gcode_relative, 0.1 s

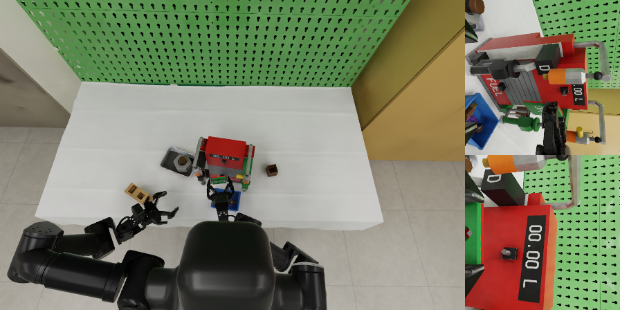R 401 51 272, 97 17 -15, 17 -98 1, 64. L 307 248 231, 67 -70 -26, -72 -69 0, 82. Camera 70 -6 1249, 42 0 -91, 5 -100 2

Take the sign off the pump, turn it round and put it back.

T1 G91 G1 X5.5 Y-3.4 Z3.9 A0.1 B-0.1 C-4.1 S22.6
T2 G91 G1 X0.0 Y0.0 Z0.0 A0.0 B0.0 C0.0 S83.4
